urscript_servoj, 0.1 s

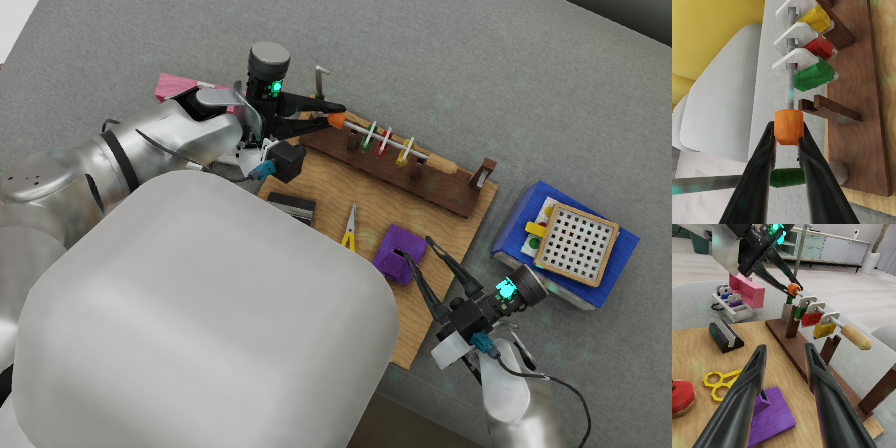R joints -28 -45 56 7 20 18 -32, 255 -82 126, 42 90 -6, 89 -41 20, 25. L joints -41 31 -48 25 20 -17 -18, 345 82 101, 57 -71 -41, -67 -11 -74, 15. Camera 114 -53 1007, 14 8 -99, 49 -87 0
servoj([-0.4894, -0.7850, 0.9829, 0.1284, 0.3566, 0.3179, -0.5599]) # right
rq_move(100) # right
servoj([-0.7227, 0.5488, -0.8352, 0.4371, 0.3485, -0.2982, -0.3073]) # left
rq_move(163) # left

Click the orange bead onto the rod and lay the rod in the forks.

servoj([-0.3335, -0.8751, 0.8851, -0.1685, 0.5528, 0.0740, -0.2468]) # right
rq_move(91) # right
servoj([-0.7309, 0.5158, -0.8395, 0.4857, 0.3564, -0.2797, -0.3097]) # left
rq_move(255) # left
